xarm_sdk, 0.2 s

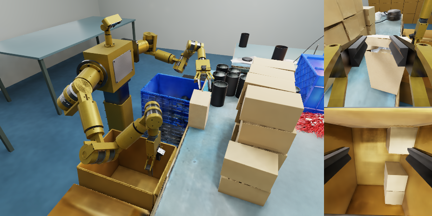R 433 -464 -91, 0 0 -100, -1 -100 0, 91. L 591 -93 213, 27 -91 -31, -96 -26 -6, 40. Camera 695 -1071 736, -28 78 -56, 94 34 0
right.set_servo_cartesian([433.3, -463.6, -91.1, -179.8, -0.2, -0.5])
right.set_gripper_position(850)
left.set_servo_cartesian([590.7, -92.8, 212.9, -169.6, -71.6, -84.7])
left.set_gripper_position(369)

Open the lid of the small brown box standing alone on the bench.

right.set_servo_cartesian([431.8, -464.8, -92.1, -179.8, -0.2, -0.4])
left.set_servo_cartesian([589.9, -100.4, 222.9, -170.2, -71.9, -84.8])
left.set_gripper_position(374)
